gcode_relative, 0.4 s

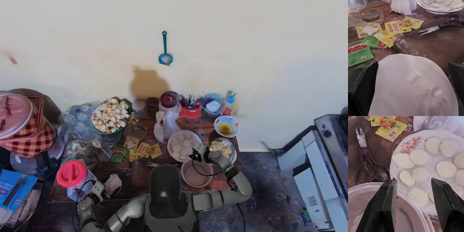R 280 -126 139, 43 66 -62, 83 -55 -1, 37. L 136 291 115, 73 -61 -30, -64 -77 0, 78. Camera -166 -8 1190, 55 -2 -83, -3 -100 1

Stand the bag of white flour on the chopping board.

T1 G91 G1 X0.0 Y0.0 Z0.0 A0.0 B0.0 C0.0 S36.9
T2 G91 G1 X-0.7 Y0.8 Z-0.3 A0.1 B-0.2 C0.3 S79.8
